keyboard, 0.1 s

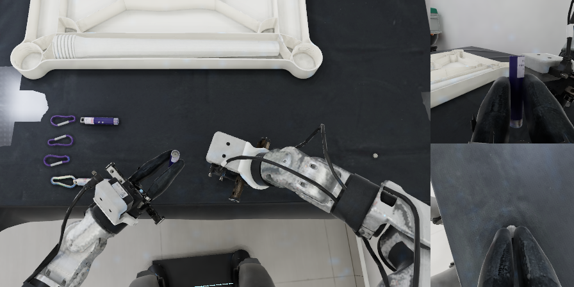R 34 700 144, -55 82 17, 30 0 95, 3. L -51 585 130, 74 -13 66, 67 -1 -74, 12. Camera 719, 3 96 26, 100 -3 0

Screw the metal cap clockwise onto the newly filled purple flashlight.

R> r5 x3 L> x12
